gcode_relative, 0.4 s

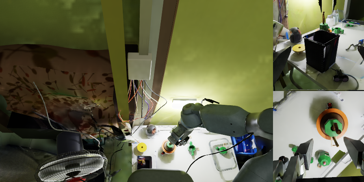R 371 -150 142, -7 9 -99, 72 70 1, 52. L 188 96 128, 67 -74 -9, -74 -67 0, 100. Camera 15 54 1300, 49 1 -87, 2 -100 0

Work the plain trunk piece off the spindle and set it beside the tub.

T1 G91 G1 X-3.9 Y14.9 Z1.4 A-0.3 B-0.2 C1.1 S52.3
T2 G91 G1 X0.0 Y0.0 Z0.0 A0.0 B0.0 C0.0 S101.1
